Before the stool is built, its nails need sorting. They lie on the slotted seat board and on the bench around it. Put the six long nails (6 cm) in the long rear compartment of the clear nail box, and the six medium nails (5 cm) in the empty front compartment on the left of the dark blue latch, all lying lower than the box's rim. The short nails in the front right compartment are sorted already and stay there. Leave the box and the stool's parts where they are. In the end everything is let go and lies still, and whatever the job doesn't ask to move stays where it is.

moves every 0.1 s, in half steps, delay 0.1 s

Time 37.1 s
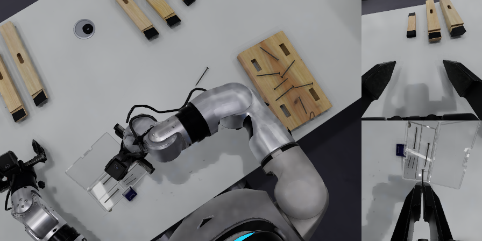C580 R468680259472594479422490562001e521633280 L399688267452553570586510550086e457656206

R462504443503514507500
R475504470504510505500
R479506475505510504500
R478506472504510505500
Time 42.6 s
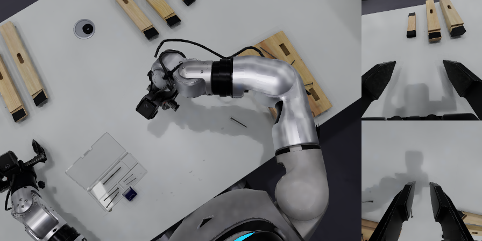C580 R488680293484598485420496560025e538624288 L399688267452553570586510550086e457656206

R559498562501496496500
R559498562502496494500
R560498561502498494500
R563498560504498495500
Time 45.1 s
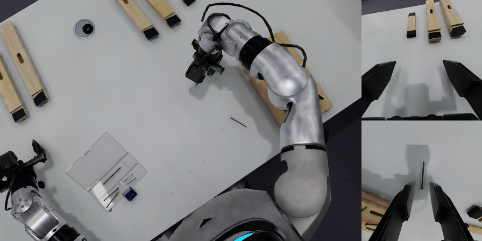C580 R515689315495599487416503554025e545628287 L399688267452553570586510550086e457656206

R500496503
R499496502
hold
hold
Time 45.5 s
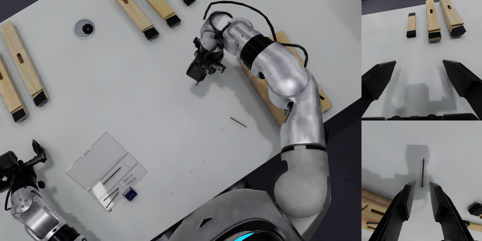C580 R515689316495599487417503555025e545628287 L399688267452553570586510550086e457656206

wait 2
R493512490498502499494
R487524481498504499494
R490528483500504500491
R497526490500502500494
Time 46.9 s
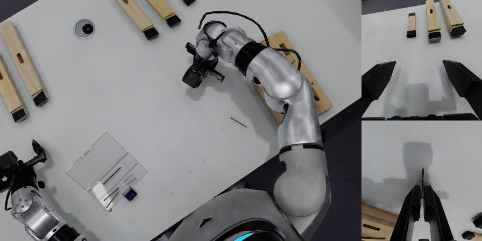C580 R513694313494599487417502556002e543630287 L399688267452553570586510550086e457656206

R504506498
R504506498
R504506498
R490466493498500499504
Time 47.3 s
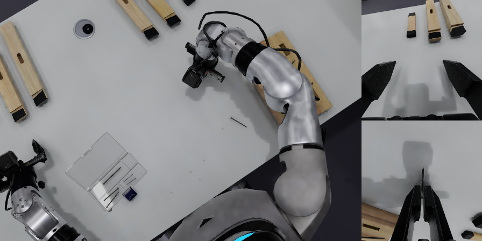C580 R513694313494599487417502556002e544630287 L399688267452553570586510550086e457656206

R475426487
R475434487
R480464490
R492490497
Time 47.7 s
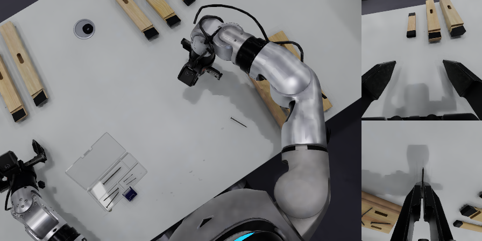C580 R510687312496599487417503556002e545626288 L399688267452553570586510550086e457656206

R493490500
R493490500
R493492500
R494492501
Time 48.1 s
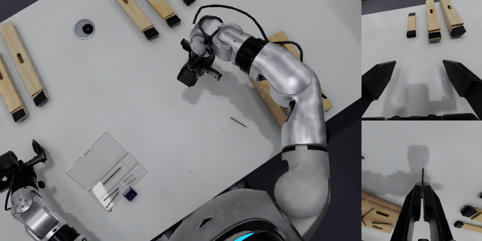C580 R510686312495599487417504556002e545626288 L399688267452553570586510550086e457656206

R496494502
hold
hold
hold
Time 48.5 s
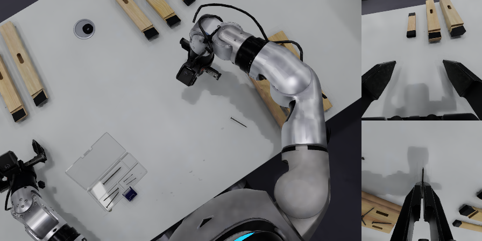C580 R510685312494599487417503556002e545625288 L399688267452553570586510550086e457656206

hold
R479486488500502503500
R462472475499504504500
R444472462498504506500
R439482455497506508500
R436492451497506508500
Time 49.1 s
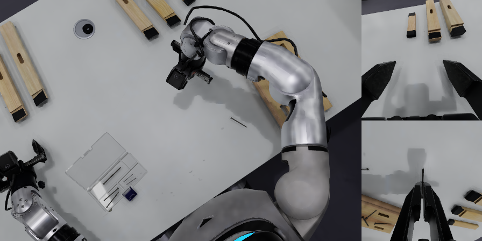C580 R503681308491599487418501558002e544623288 L399688267452553570586510550086e457656206

R435494450499506509500
R436494449499506509500
R438496450499508509500
R438496445499508509500
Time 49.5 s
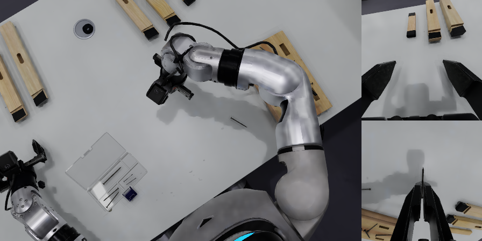C580 R491680299486598485420498560002e539624288 L399688267452553570586510550086e457656206

R440496447499506509500
R442496443499506509500
R444498444499506509500
R446498441499508509500
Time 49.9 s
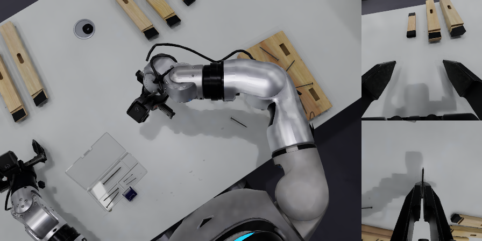C580 R481680289481597485423495563002e533625287 L399688267452553570586510550086e457656206

R448498442500508510500
R450498439500508510500
R450498439500506510500
R453498436499506509500
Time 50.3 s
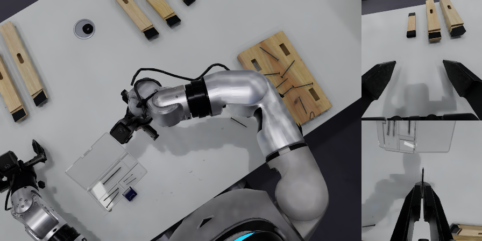C580 R472680277476596484425492566002e526628284 L399688267452553570586510550086e457656206

R454500437499506509500
R457500437500508510500
R460502436500508510500
R477502461500506507500
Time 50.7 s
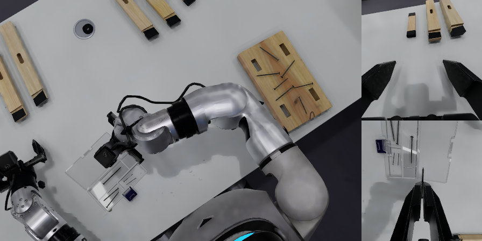C580 R464680265470594484428488568002e519630279 L399688267452553570586510550086e457656206

R481504464499504504500
R480506463499504504500
R477508456498504506500
R486506475499504504500
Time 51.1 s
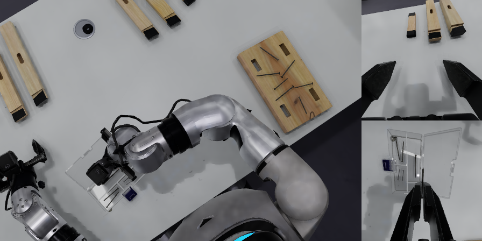C580 R460681257467593484429487570002e514633275 L399688267452553570586510550086e457656206

R489506482
R489508482502502504500
R490510480
R490510483
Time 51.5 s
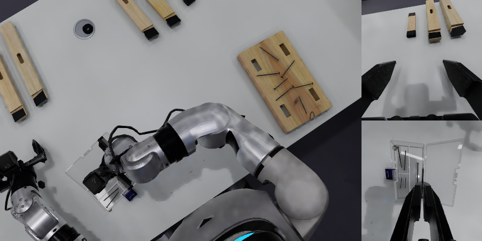C580 R458682253466593484431487571002e512635272 L399688267452553570586510550086e457656206

R491508486500502503500
R492508484
R492508484499502504500
R492508487
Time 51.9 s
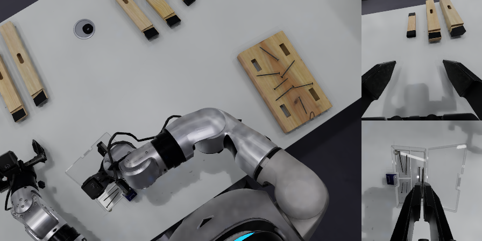C580 R457683251465592485432486572002e511636270 L399688267452553570586510550086e457656206

R494504491
R496502495
R498500496
R498500496
